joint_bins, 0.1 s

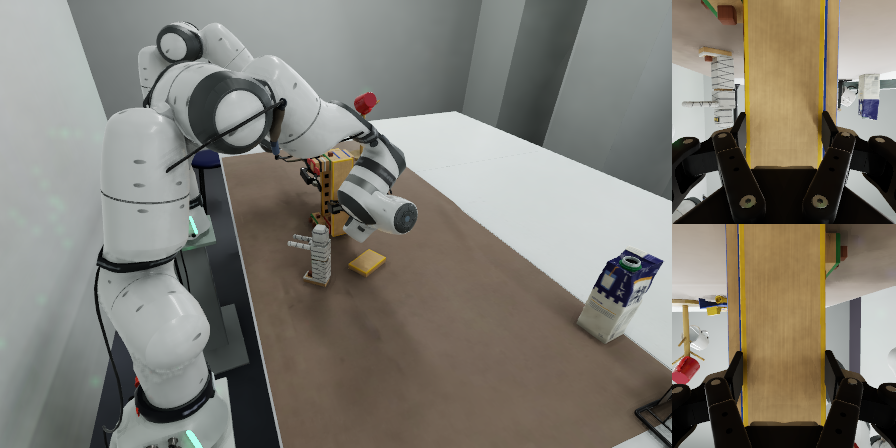R joints 25 14 -5 -125 89 114 45, 476 2 128, -8 93 -34, -100 -9 1, 64. L joints -8 3 -7 -138 -89 115 -41, 471 103 131, 7 -94 -34, 100 8 0, 64. Camera 146 -903 647, 28 80 -53, 95 -33 0

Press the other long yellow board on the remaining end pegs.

129 128 128 127 130 130 123 70 128 129 128 129 129 127 125 69
